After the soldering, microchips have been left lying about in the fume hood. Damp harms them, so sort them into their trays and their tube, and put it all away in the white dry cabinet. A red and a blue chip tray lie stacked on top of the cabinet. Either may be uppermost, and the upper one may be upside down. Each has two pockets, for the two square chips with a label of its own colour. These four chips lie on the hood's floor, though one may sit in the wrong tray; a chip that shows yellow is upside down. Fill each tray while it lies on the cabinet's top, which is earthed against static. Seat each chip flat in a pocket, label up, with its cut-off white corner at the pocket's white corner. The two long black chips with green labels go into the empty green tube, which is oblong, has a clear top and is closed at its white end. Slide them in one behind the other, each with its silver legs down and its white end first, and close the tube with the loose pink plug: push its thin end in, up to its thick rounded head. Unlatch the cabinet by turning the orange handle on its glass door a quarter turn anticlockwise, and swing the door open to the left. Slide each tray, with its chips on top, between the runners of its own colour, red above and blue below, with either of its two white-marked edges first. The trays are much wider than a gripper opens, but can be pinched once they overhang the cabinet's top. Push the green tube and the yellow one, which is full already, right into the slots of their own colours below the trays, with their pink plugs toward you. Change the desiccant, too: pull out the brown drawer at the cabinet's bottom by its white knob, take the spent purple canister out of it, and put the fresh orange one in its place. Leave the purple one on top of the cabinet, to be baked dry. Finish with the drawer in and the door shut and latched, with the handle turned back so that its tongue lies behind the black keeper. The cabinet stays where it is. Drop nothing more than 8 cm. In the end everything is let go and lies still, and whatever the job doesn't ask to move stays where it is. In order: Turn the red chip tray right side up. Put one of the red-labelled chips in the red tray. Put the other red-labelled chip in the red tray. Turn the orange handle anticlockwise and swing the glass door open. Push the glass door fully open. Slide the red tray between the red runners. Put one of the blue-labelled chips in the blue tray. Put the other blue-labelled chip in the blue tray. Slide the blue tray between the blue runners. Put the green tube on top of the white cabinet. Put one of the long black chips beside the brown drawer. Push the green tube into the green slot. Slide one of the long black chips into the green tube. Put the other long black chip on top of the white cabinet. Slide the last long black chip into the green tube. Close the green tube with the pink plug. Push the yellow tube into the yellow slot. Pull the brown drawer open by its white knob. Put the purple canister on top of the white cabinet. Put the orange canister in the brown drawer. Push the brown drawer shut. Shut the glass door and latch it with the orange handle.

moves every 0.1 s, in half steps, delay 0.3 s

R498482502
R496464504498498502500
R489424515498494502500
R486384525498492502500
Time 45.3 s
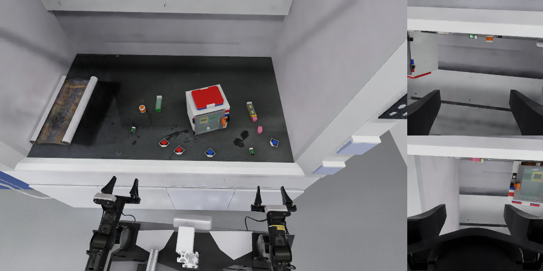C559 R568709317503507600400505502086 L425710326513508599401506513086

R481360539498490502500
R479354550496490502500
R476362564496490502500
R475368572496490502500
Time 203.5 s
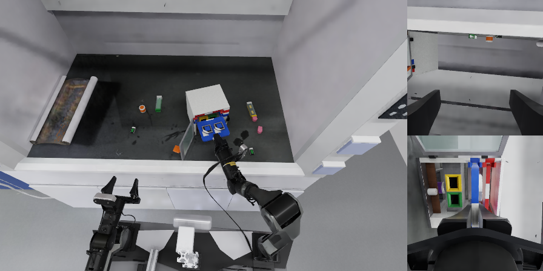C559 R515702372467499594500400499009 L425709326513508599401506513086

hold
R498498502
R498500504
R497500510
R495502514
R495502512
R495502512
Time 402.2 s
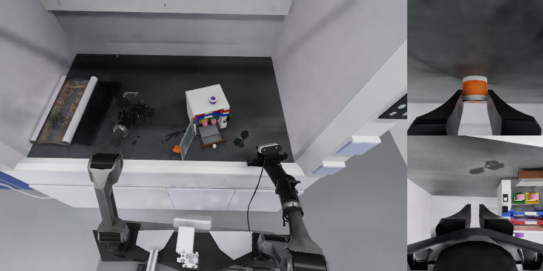C559 R561705358483547587402500480011 L423727429501565576400500501029

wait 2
L500492500
L498484498
L508460497502502502490
L516436497504504504490
L540406491511508507490
L559386488515514511490
L575378481517516513490
L581380477515514513490
L584386470515512511490
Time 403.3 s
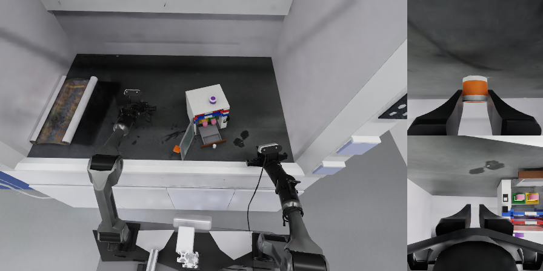C559 R561705358483547587402500480011 L428717429502563578400496505029

L584392464513512509490
L585398458511510507490
L587404454510508505490
L589410448508508503490
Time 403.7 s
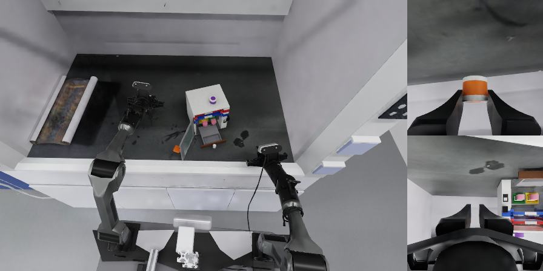C559 R561705358483547587402500480011 L443700425505557582402489514029

L589416446508506501490
L579430447506504500490
L569442451506502498490
L559452456
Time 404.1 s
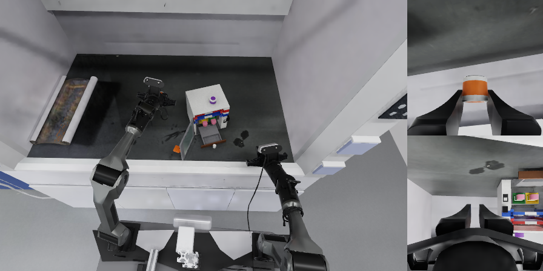C559 R561705358483547587402500480011 L459686417510553584403487520029

L555458458502500498490
L557462456502500498490
L555464454502500496490
L557468454502500496490
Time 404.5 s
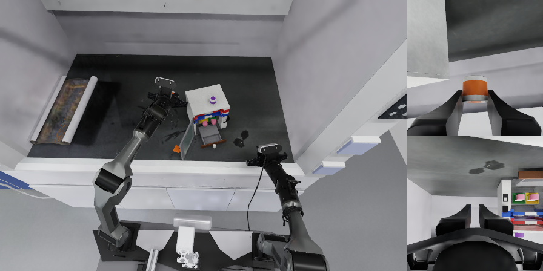C559 R561705358483547587402500480011 L472679410513552585403489522029

L557470454502498494490
L555474454502498496490
L555480454500496494490
L557486454500496494490
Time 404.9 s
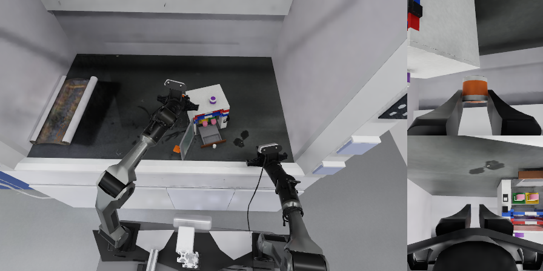C559 R561705358483547587402500480011 L484675402518552584403493524029

L555492456500496494490
L557506458498494496490
L558518462496492496490
L556526464494492498490
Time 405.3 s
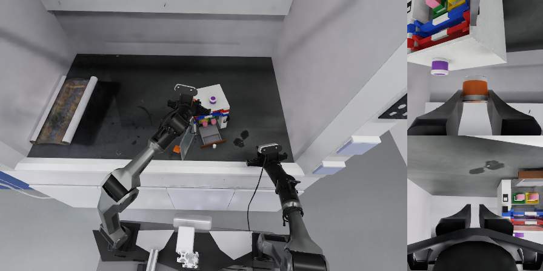C559 R561705358483547587402500480011 L496671392522551583403500525029

L552540470494490498490
L548550475494486500490
L543552479494486500490
L533564486494482504490
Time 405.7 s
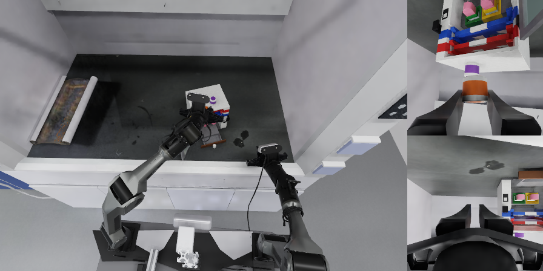C559 R561705358483547587402500480011 L508674384525553581403507525029

L524572494494480506490
L514574501495478508490
L501580508495478510490
L487582515495476512490
